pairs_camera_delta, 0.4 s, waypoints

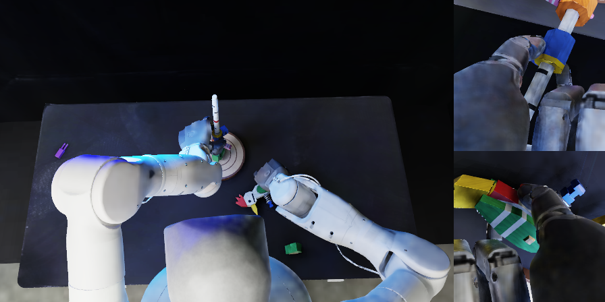R 136 108 1253, 24 24 94, 42 85 -33, 34, tips -48 -73 202, -47 -118 202, -26 -75 100, -5 -78 94, 13 -85 83. L -28 -47 1147, 37 1 93, -63 -73 25, 24, tips -42 80 195, -43 115 197, -25 76 99, -4 79 94, 15 84 84. Camera 1231, -1 -36 -93

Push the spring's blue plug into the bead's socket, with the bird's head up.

R: position x=-1 y=-7 z=-22 grip=-34 middle middle_x=+0 middle_y=+0 middle_z=+0 little little_x=+0 little_y=+0 little_z=+0 | L: position x=+0 y=+0 z=+0 grip=-24 thumb thumb_x=+0 thumb_y=+0 thumb_z=+0 index index_x=+0 index_y=+0 index_z=+0
